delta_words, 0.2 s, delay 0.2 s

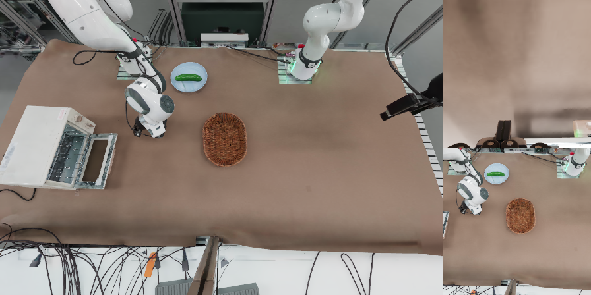R -455 838 385, -70 71 2, -6 -3 -100, 0. Camera 923, 0 95 32, 100 0 0

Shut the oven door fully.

R left 46 down 17 near 43 tipaway 2 ccw 1 close 1
